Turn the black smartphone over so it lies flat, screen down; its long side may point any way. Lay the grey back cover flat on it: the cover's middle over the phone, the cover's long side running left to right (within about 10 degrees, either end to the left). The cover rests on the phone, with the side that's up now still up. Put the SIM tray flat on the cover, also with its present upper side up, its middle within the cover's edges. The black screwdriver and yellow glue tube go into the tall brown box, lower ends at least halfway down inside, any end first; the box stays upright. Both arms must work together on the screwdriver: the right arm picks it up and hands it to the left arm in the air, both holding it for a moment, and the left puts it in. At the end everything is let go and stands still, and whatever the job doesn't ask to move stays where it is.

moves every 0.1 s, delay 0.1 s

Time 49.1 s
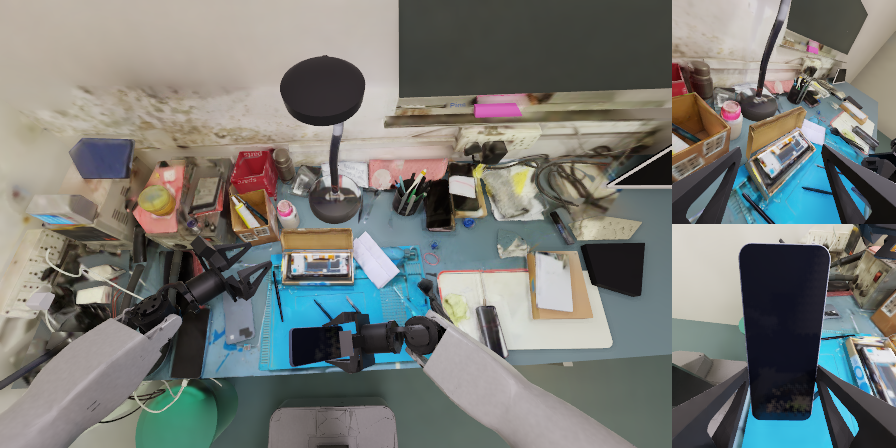C566 R490662251408538492489496599070e600585184 L455642293575522562566466433089e377585168 E500563

R496483509498503520490 L503500469510514494500e502503490
R496483510498503520490 L506501468510515493500
R496484509498502520490 L506499470511515493500
R496484509498503520490 L508496472511514494500
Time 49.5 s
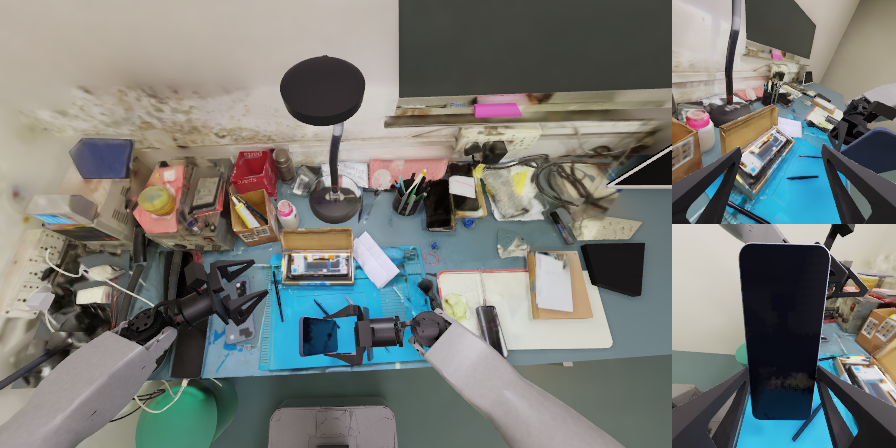C566 R490656255401512493493498600070e595589183 L457642280588506547547473416089e377586165 E500563

R496484510498503520490 L509496472511514494500
R496486508499503516490 L509496471511515493500
R495489506499502512490e477512494 L508497471511515493500
R496492503500501507490e483509492 L509496472511515493500
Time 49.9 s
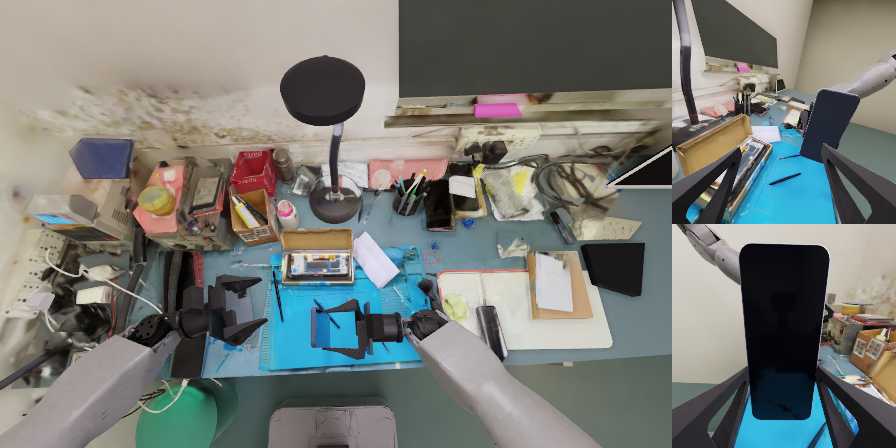C566 R490651258401490495495500600070e588593183 L461641267596492526525485404089e380588166 E500563

R496496501499502504490 L509494474511514493500
R496499497 L515495481508511495500
R499499499 L519496487506508496500
R500497501 L519495491505506497500e517509499
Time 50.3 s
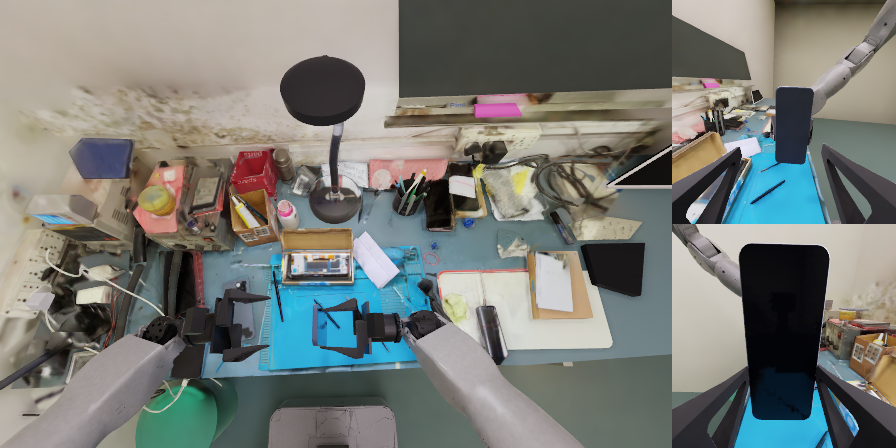C566 R489652257401488497497501600070e584595181 L466640259598483508508496400089e384590167 E500563

R499496502 L514496494503504498500e515508497
R499496501e494503495 L512496498
R499497501e493503494 L512500495
R498497500 L510501496
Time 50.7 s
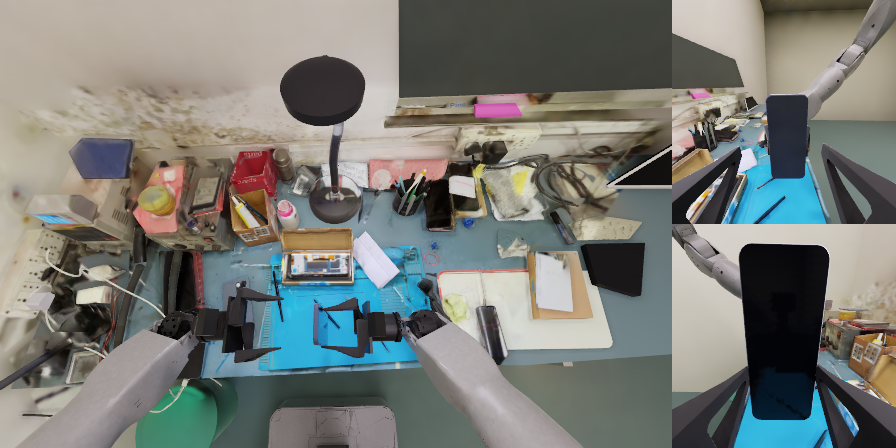C566 R489650260401487498498500600070e584595180 L471639258598481504504500400089e389593168 E500563

R498501496 L509499498
L508498499
R502498502 L509498498
R502499501 L509498499500501499500e510504497
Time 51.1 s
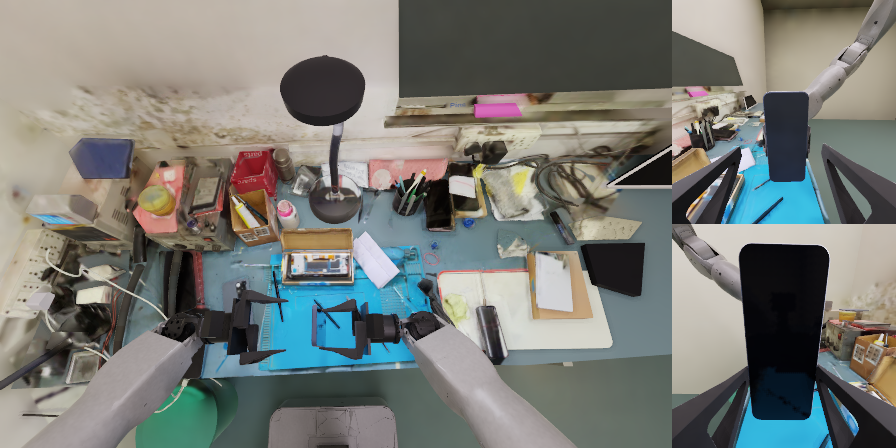C566 R489651257401487497497501600070e583596179 L474639258598482504504500400089e390593168 E500563

R501499501e494503494 L507498499e510504497
Re494503495 L505499498
R498498499
R498500496
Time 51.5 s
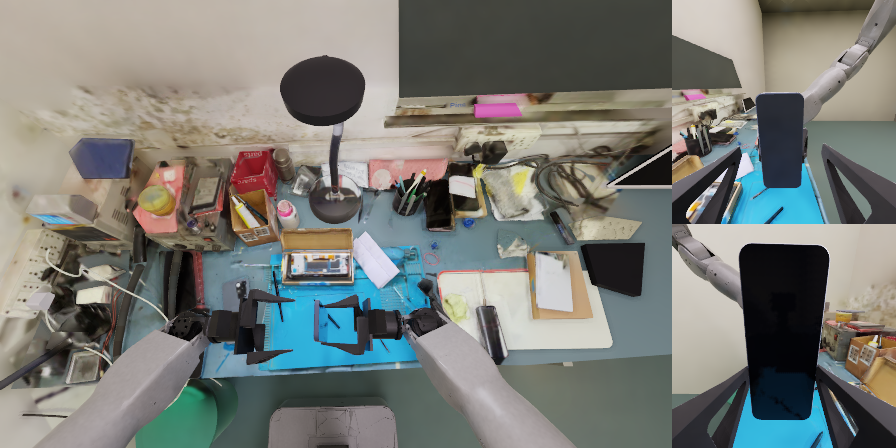C566 R489651258401487497497501600070e582596178 L477638258598480503503500400089e393595167 E500563

hold
R502498502
R502498502
R500498502
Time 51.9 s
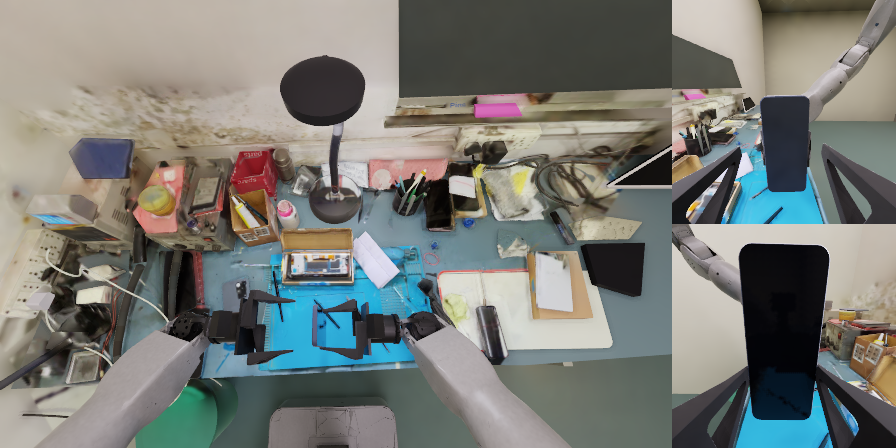C566 R489651258401487497497501600070e582597178 L476638258598480503503500400089e393595167 E500563

hold
hold
hold
hold
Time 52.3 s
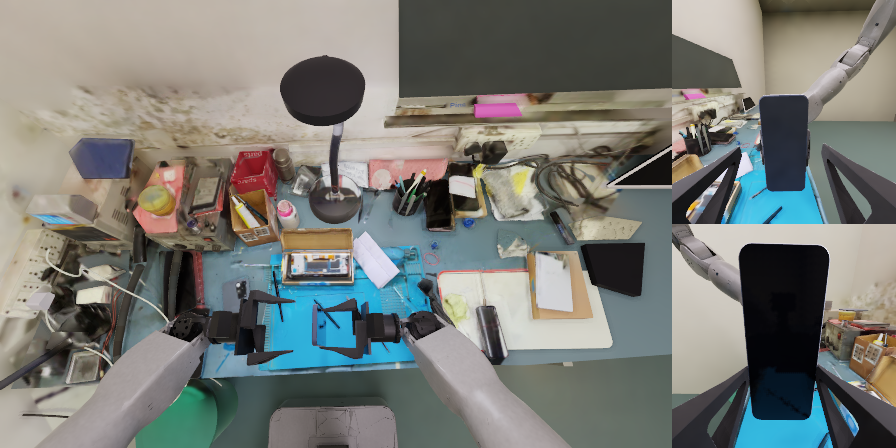C566 R489651258401487497497501600070e582597178 L476638258598480503503500400089e393595167 E500563

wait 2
L507502499499501501500
L515505498497501501500
L519504497
L521499499
L515497500
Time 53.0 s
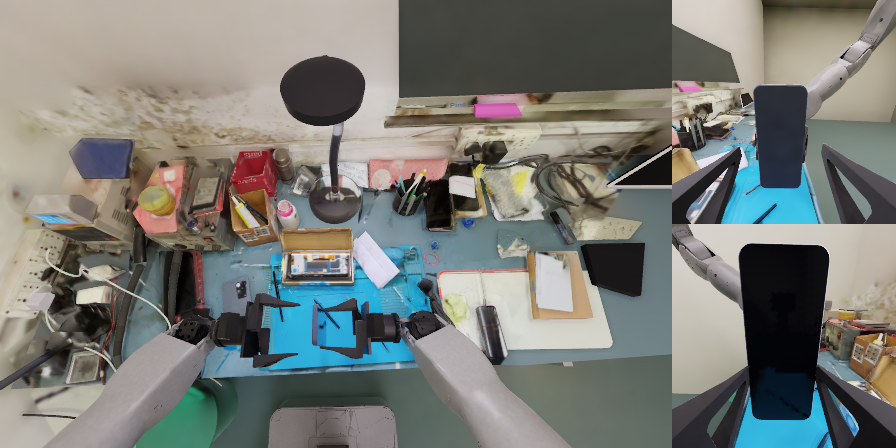C566 R489651258401487497497501600070e582597178 L480642256598482503503496400089e394595167 E500563

L513496500
L512496501
L512496501
L510495501
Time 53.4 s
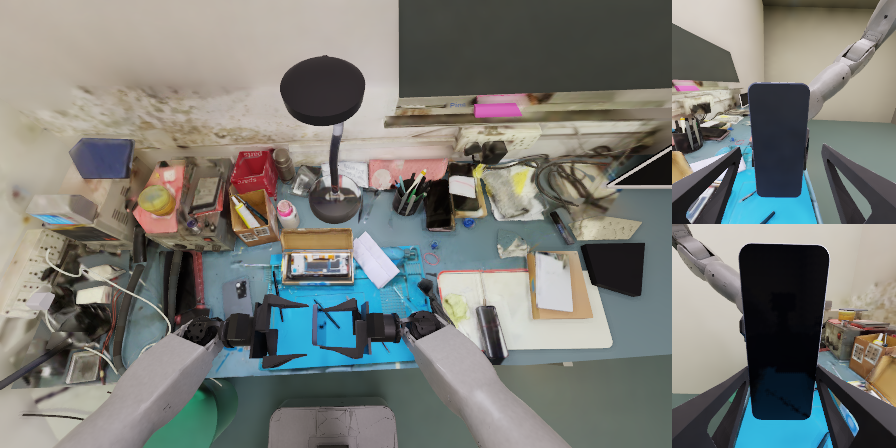C566 R489651258401487497497501600070e582597178 L484642256598482503503496400089e396596167 E500563

L510495501
L510495501e509502499
L511495501e510503499
L513494501
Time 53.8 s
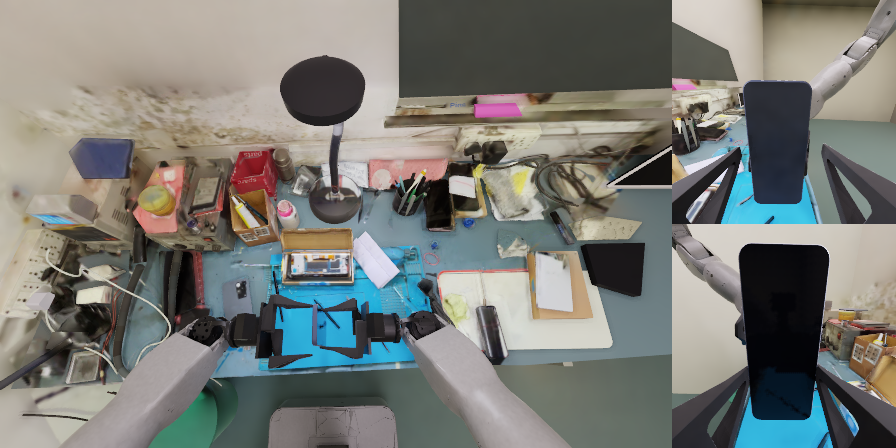C566 R489651258401487497497501600070e582597178 L486642257598483503503497400089e398597168 E500563

L509496500
L505497499
L503497500
L503497500500501500461
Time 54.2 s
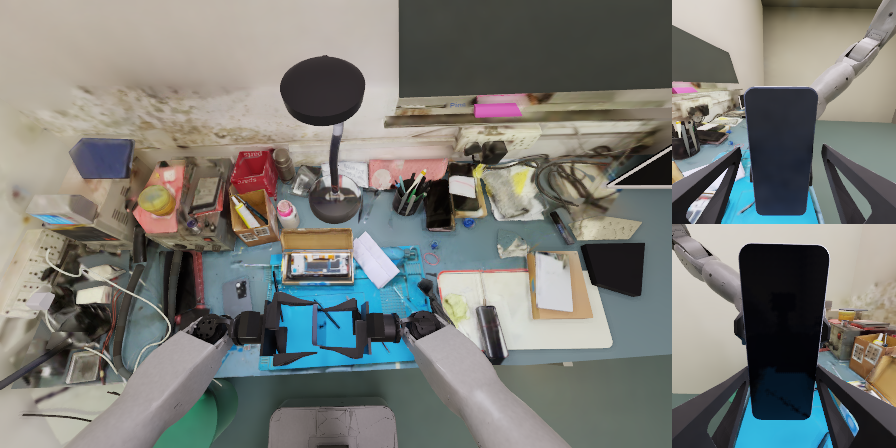C566 R489651258401487497497501600070e582597178 L488641257598482503502497400089e399597168 E500563

L503497500500501500461
L503496500501500500474
R500498500 L503497499501500500494
R500498500 L502497499
